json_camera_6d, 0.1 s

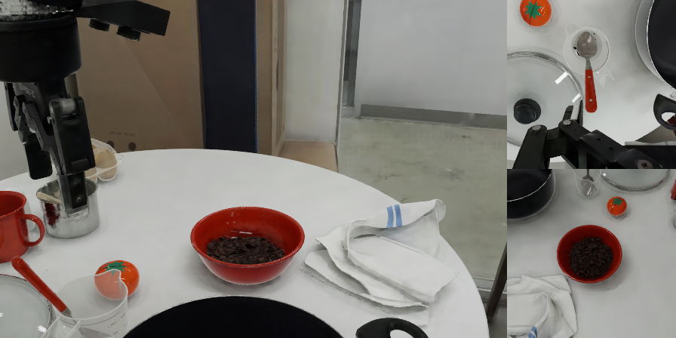R -181 23 528, 2 91 41, 61 31 -73, 84. Camera 485, 0 -91 -42
{"arm": {"position": [-0.181, 0.023, 0.528], "rotation": [0.795, -0.263, 0.546, 0.606, 0.309, -0.733], "gripper": 0.084}}

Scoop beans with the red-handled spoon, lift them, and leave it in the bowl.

{"arm": {"position": [-0.197, 0.024, 0.541], "rotation": [0.756, -0.277, 0.593, 0.654, 0.309, -0.690], "gripper": 0.084}}
